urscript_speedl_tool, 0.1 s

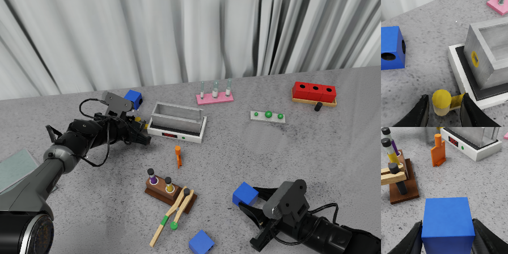R 132 571 236, -65 44 62, 69 1 72, 40. L -152 613 482, 38 58 72, 88 0 -47, 29. Camera 657, 0 80 60, 100 0 0

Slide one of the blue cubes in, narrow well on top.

speedl(in_tool([0.086, 0.081, -0.002, -0.24, -0.39, 0.19]), a=5) # right
rq_move(255) # right
speedl(in_tool([0.002, 0.004, -0.074, 0.00, 0.00, 0.00]), a=5) # left
rq_move(179) # left
